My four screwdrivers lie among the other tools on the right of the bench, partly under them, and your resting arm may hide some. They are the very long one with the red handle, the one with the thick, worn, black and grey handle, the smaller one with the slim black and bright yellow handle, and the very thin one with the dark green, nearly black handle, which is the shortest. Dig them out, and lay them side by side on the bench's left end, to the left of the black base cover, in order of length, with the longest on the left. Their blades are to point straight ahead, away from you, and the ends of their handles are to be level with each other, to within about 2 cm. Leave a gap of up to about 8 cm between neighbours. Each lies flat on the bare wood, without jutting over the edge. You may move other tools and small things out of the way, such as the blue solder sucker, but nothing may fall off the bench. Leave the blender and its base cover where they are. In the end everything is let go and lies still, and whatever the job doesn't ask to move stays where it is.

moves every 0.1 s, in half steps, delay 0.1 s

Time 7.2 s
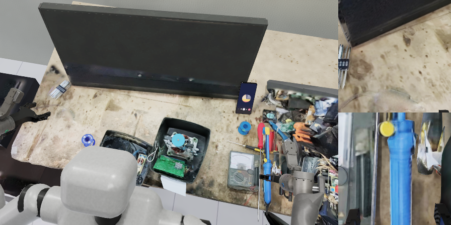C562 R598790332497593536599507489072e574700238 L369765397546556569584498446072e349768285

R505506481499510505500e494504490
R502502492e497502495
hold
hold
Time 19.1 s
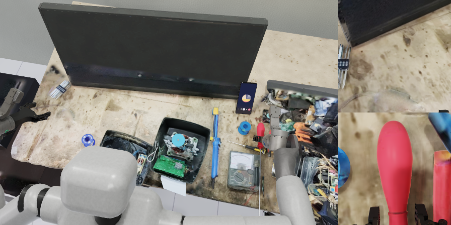C562 R599805380507591542598501482035e585720276 L369765397546556569584498446072e349768285

R502516503
R501512502
R500506500500498500465
R500504500500498500465
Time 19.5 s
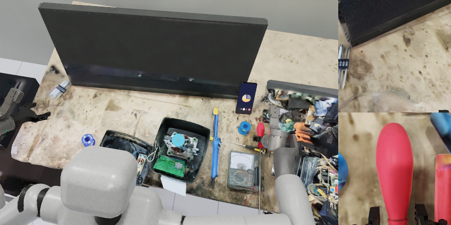C562 R599807380507591541598501483029e585720278 L369765397546556569584498446072e349768285

R500504500500500500478
R500504500500500500479
R501504497500500500479
hold
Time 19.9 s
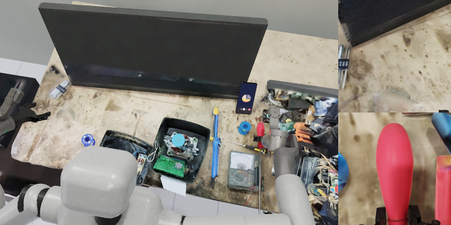C562 R599807381506591542599501483022e585720278 L369765397546556569584498446072e349768285

hold
hold
hold
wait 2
R501486497
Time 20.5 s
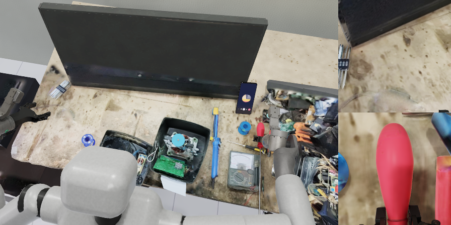C562 R599807381506590542599501483022e585720277 L369765397546556569584498446072e349768285

R501468497
R495438503501494495490
R485412514507486491490
R465408519508476486490
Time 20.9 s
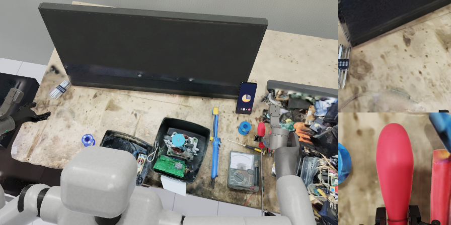C562 R598801379507591541599498486022e585719276 L369765397546556569584498446072e349768285

R454414520508470482490
R442426520507466480490
R442434520507466480490
R439442519505466481490
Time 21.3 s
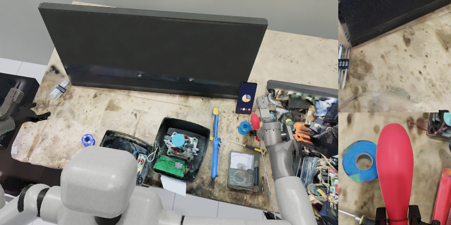C562 R589787382510589545599485508022e585717273 L369765397546556569584498446072e349768285

R441444518505466481490
R438446518507464480490
R437448516507464480490
R436454514507466480490
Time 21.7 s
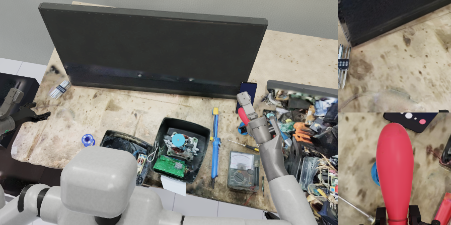C562 R576776384511585551589469533022e585715273 L369765397546556569584498446072e349768285

R437454516506468478490
R435454515504466479490
R432452514504466479490
R434454513506466478490
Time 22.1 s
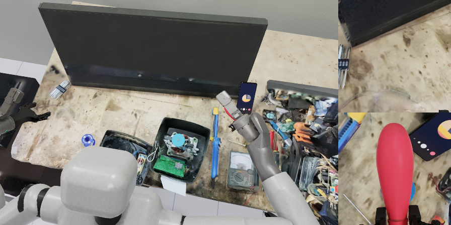C562 R566770386511583555575457550022e585714275 L369765397546556569584498446072e349768285

R432454514506466478490e497470523
R431454513506466478490e495464524
R434448513506468475490
R459464510505480485490
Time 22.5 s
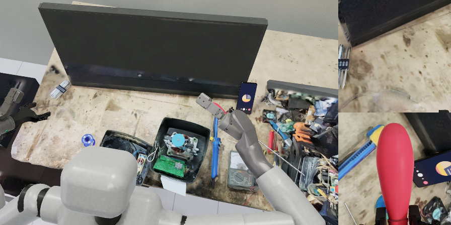C562 R553762388511580559554445564022e584709279 L369765397546556569584498446072e349768285

R457468509504480486490
R448462510502474480490
R451466508505478485490
R456466507505480485490
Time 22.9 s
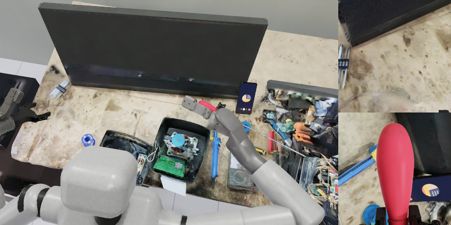C562 R543757389510578562537439571022e583704284 L369765397546556569584498446072e349768285

R447462508505476481490
R451466508504480484490
R448464507504480484490
R437456507504474479490
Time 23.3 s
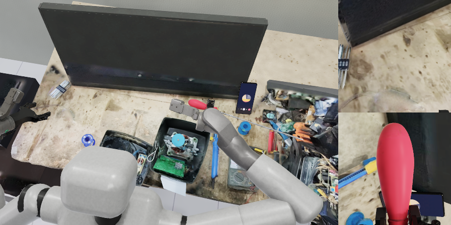C562 R534751390510576564520435573022e581699288 L369765397546556569584498446072e349768285

R421444507505466474490e466432534
R421444507507468473490e461428532
R420440505506470471490
R414440504506470471490
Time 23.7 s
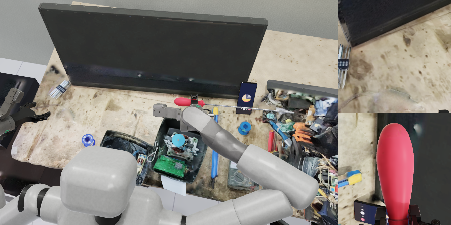C562 R519743391509573568492433574022e575688295 L369765397546556569584498446072e349768285

R409434503509470472490
R406428502509470472490
R402424499508474470490
R398420497509476472490
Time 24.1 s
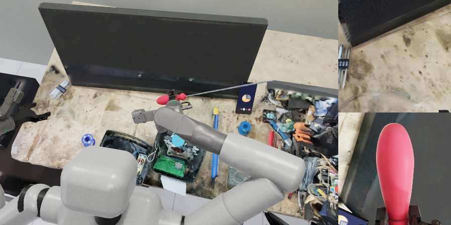C562 R502732390509570571465435568022e564675301 L369765397546556569584498446072e349768285

R434446499509486483490
R478474502506496494490e478478494
R498492501
R498492501
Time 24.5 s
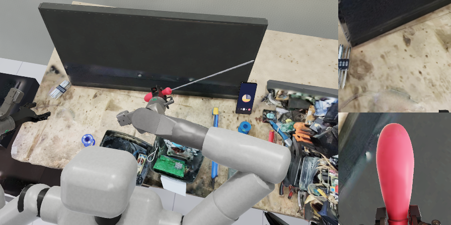C562 R492725390510566574453438562022e554667303 L369765397546556569584498446072e349768285

R498492501
R498494501
R498494501
R498494501
R498494501
R498494501
R498496501
R498496501 L508502502502502499500e502504503
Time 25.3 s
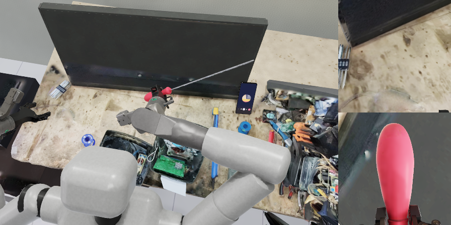C562 R492724390510566574453437562022e554666303 L369765397546556569584498446072e350769286

L529504511501508495500e510512513
L562506519505516488500e518522527
L597504527509524483500e528532539
L629498531511530480500e539540554
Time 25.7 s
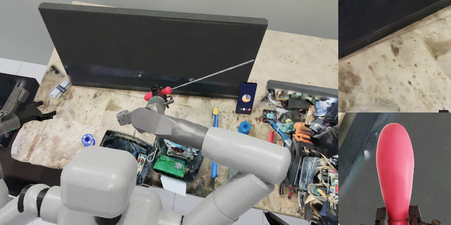C562 R492724390510566575453437562022e554666303 L378766399554552566579496439072e352771289

L656484533515536477500e545540569
L682468530517544478500e550536582
L699452520520550479500e556530592
L708436503526552480500e561522596
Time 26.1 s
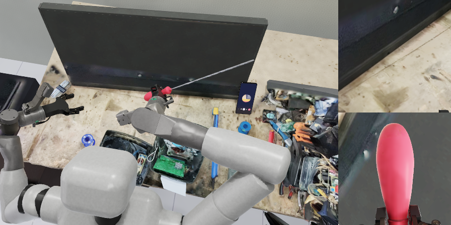C562 R492724390510566575453437562022e554666303 L410762405576537553559493420072e361778302

L708424487528554484500e561512596
L698420470528552488500e559500597
L680420455527550491500e557492589
L656428446525546495500e551486579
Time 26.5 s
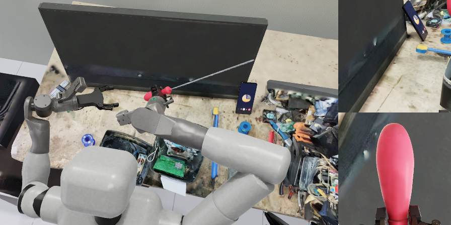C562 R492724390510566575453437562022e554666303 L450748401594520527527505404072e372781320

L625442445521538497500e544482567
L593456452518528499500e533484548
L554474470512516500500e520490530
L523488489504506500500e508494514
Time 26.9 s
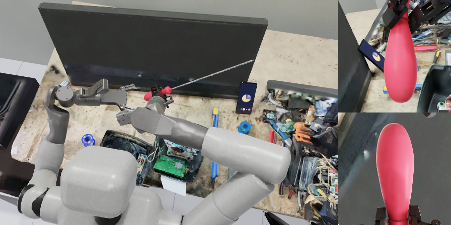C562 R492724390510566575453437562022e554666303 L472738392598516507504518402072e380778332

L505498497
hold
hold
hold
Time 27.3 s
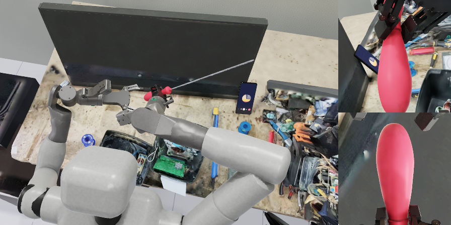C562 R492724390510566575453437562022e554666303 L474737391599516505502519402072e381778334

L509496499500502500484
L516492500500502500484
L519488501502500499489e484482516
L517490502e474480515
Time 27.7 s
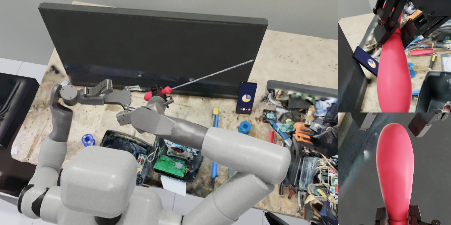C562 R492724390510566575453437562022e554666303 L477735390599514505502519402058e381777335

L513496499
L512494497501502502500
L513492499
L512492500e488484514
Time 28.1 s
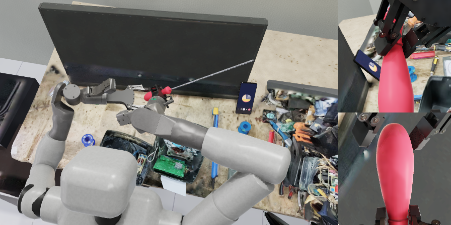C562 R492724390510566575453437562022e554666303 L479735390599516505502520402058e378774337

L512494500e484482512
L508498502
L509496499
L507494500
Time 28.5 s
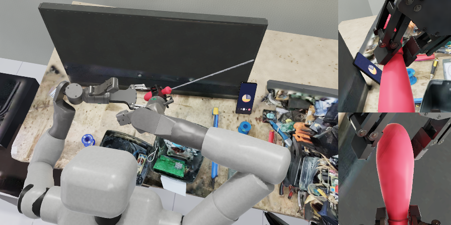C562 R492724390510566575453437562022e554666303 L481733390599516504501520402058e377772338

L507494500
L509494499503502501500e494488510
L510496501e492488510
L508496502
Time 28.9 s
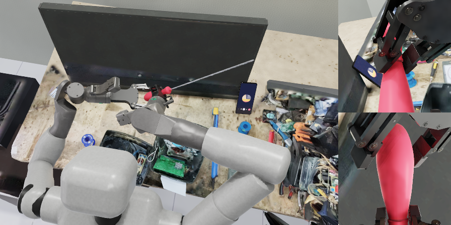C562 R492724390510566575453437562022e554666303 L482732390599516504500520402058e377771339

L507496500
L507494500
L509494499
L505496501500500500460
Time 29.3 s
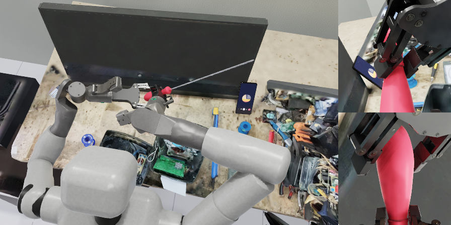C562 R492724390510566575453437562022e554666303 L484732390599516504500521402058e377770341

L503498501500500500460
L501500502500500500460
L502500499500500500467
L502500499500500500467
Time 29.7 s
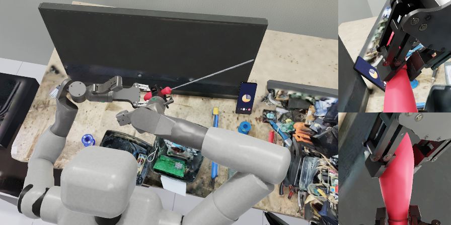C562 R491724390510566574453437562022e554666303 L484731390599516504501521402035e378770341

L502500499500500500467
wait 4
R500500500500500500523
R500500500500500500523
R500500500500500500519
hold
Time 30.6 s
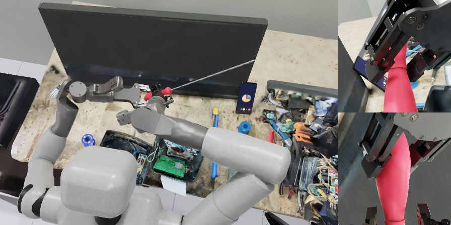C562 R492724390510566575453437562042e554666303 L484732390599516504501521402035e378770341

hold
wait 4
R508470474
R515436447
R511444463
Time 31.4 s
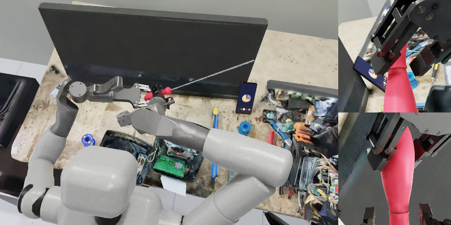C562 R493721386511567574453438563043e555665301 L484732390599516504501521402035e378770341

R503476489
hold
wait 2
L497496502499500498490e502502499
L487488505496498493490e502508492
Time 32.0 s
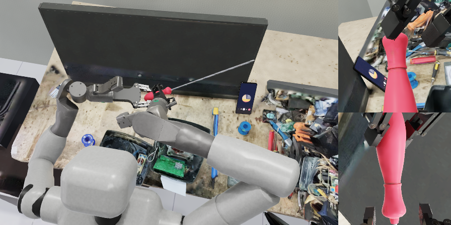C562 R493715383510566575453437562043e556664295 L484731390599516504501521402035e378771341

L475480512494496485490e503518482
L459474522490492478490e503526470
L441470530486488471490e506534459
L418466539485482467490e507540449
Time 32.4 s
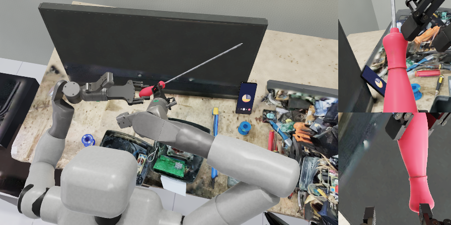C562 R493715383510566575453437562043e556664295 L478727393600505507506515401035e378774337

L399472545484478465490e506542439
L377480547484474461490e506542431
L355492550484468461490e507542422
L335506546482464462490e506538415
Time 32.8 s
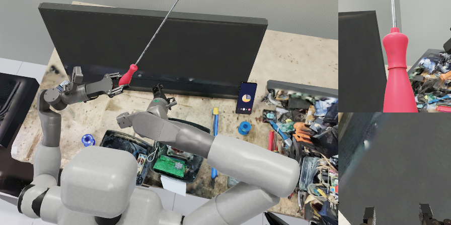C562 R494715383510566575453437562043e556664295 L452721403594477526526498404035e380783323

L320516536483462463490e506532411
L308530525483458468490e506526408
L304540511484456472490e505520406
L305544492487456478490e504514407
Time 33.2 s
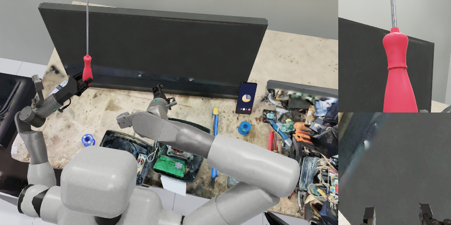C562 R494715383510566575453437562043e556664295 L420724408578462550546481413035e381788307

L312544476489458481490e506508411
L324542464491460484490e504502416
L344536455491462489490e504498424
L366532454491466493490e504494432
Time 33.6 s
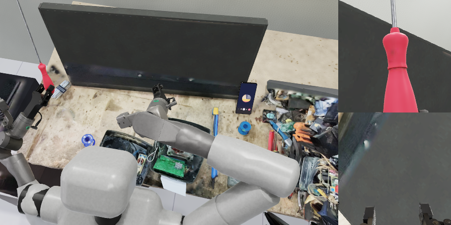C562 R494715383510566575453437562043e556664295 L383731403555457572565468431035e382789291

L394522453494472497490e505494446
L423514464495480499490e503494461
L456508477497488499490e502496476
L483504491e501498490
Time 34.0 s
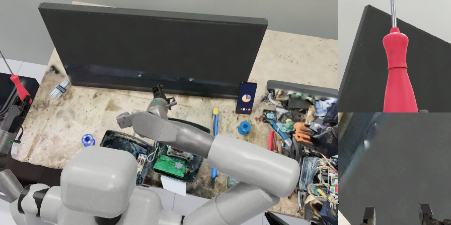C562 R494715383510566575453437562043e556664295 L364735395541459582575464445035e383788281

hold
hold
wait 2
L501514506493500504490e490496494
L503558524470502516490e459482482
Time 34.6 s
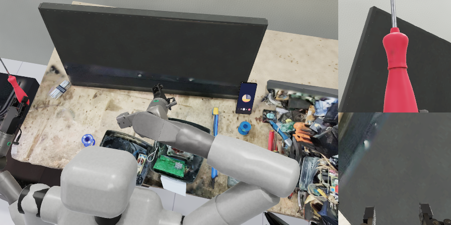C562 R494716383510566575453437562043e556664295 L363736395540460583576464446035e381787280

L498618540442502532490e422462469
L485670537422502546490e393438463
L462704515409498558490e380418466
L434714486405496567490e379400476
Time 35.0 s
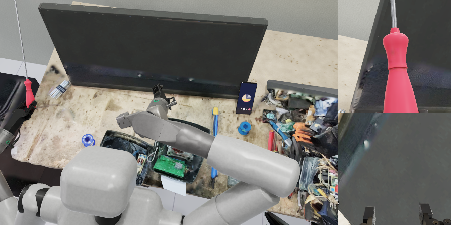C562 R494716383510566575453437562043e556664295 L360762401543508590585464463035e367779275

L413696458411496569490e388394491
L404658443423496566490e408398505
L414610444440498556490e433418512
L443560462463498536490e460448512
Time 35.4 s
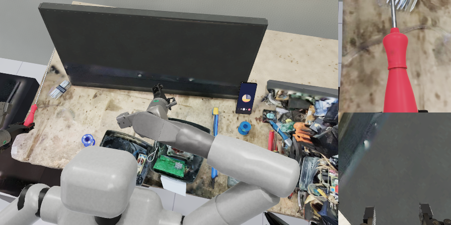C562 R494716383510566575453437562043e556664295 L342797394519572567598491481035e347761273

L476524484485500514490e484478505
L497508495
hold
hold
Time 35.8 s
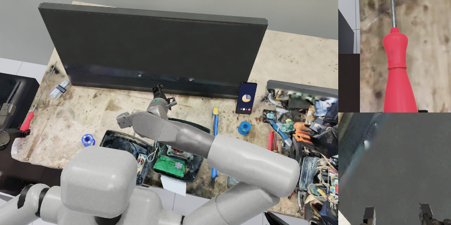C562 R494716383510566575453437562043e556664295 L337802390511580558598500482035e343755275

hold
L499514498
L499524498
L499532498
L500524500
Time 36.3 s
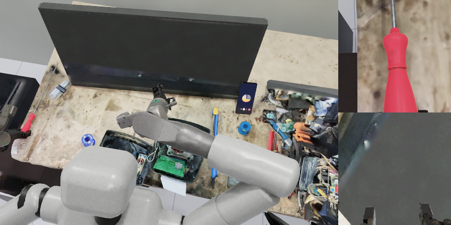C562 R494716383510566575453437562043e556664295 L337805390511581558598500481035e343755274

L500516500
L498512501e494488497
L498508501500498500514e494486497
L496506498498500501514
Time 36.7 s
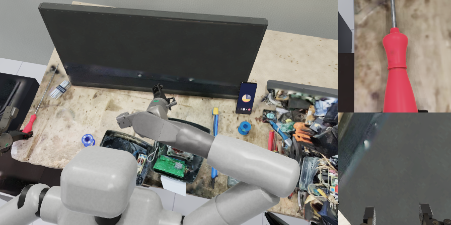C562 R494716383510566575453437562043e556664295 L337808391512580559598499482035e343755274

L498504497498500501513
hold
hold
hold
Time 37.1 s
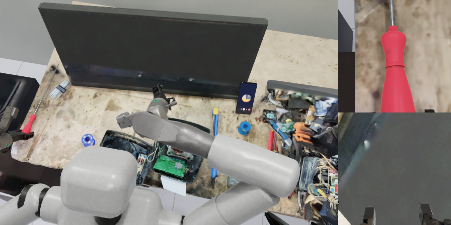C562 R494716383510566575453437562043e556664295 L337808390511580558598500482047e342754274

hold
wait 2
L500484500
L500468500
L499442503504500500500
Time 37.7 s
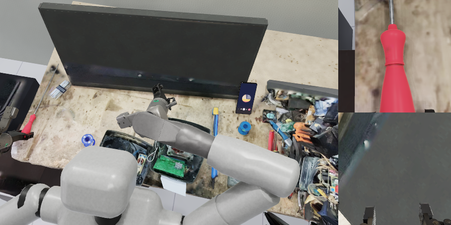C562 R494716383510566575453437562043e556664295 L337807390511581558598500482047e342754274

L499428503508500498500
L499414503512500497526
L498406501515500498525e497478479
L497440499511500498517e497480483
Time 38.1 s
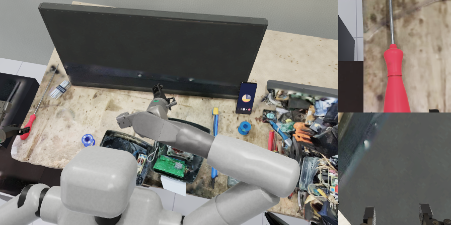C562 R494716383510566575453437562043e556664295 L338792390513577562598499482062e342752273

L493482500
hold
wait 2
R508504505497502502500e505506501
R531514521489506509500e516516504
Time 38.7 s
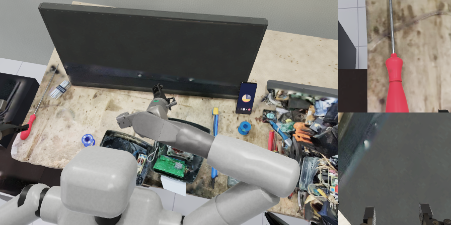C562 R494716383510566574453437562043e557665296 L337787390513575565598499481072e341750271

R565528540482514517500e530530508
R604548555473524525500e541544511
R639576560464530530500e547556512
R674604555459536533500e552568509
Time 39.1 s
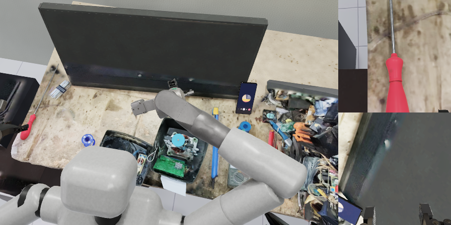C562 R508723391508578563468443575043e563671297 L337787390513575565598499482072e341750271

R705634537457540534500e555576503
R725662507457542534500e554582494
R735680469458544532500e549582485
R731686431460544526500e543578479
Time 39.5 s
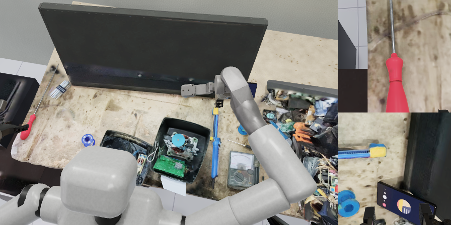C562 R549750396501593536501464593043e573686296 L337787390513575565598499482072e341750271

R716678398462540522500e536572474
R688660378466536518500e529562471
R657632376472532512500e522550471
R613596392479524508500e515536477
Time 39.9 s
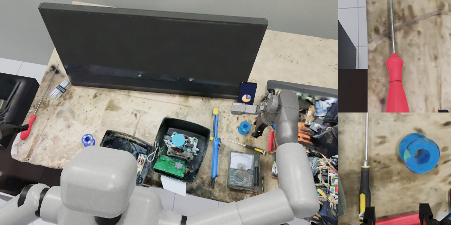C562 R589783377493599513529489595043e580699292 L337787390513575565598499482072e341750271

R568556430489514504500e508520486
R525522471497504502500e503508494
R505504497
hold
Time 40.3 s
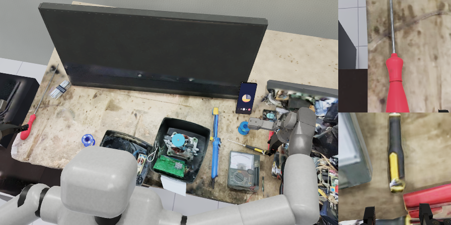C562 R601793365491599507537497593043e582703289 L337787390513575565598499482072e341750271

hold
hold
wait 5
R499526503498502501487
R496546505498502501487
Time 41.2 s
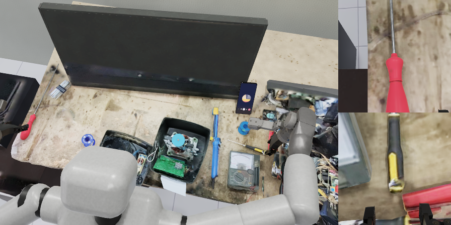C562 R601794365490599507538497593042e582704289 L337787390513575565598499482072e341750271

R496552500498500501491
R497530499e504528502
R502526499e504530500
R502528499
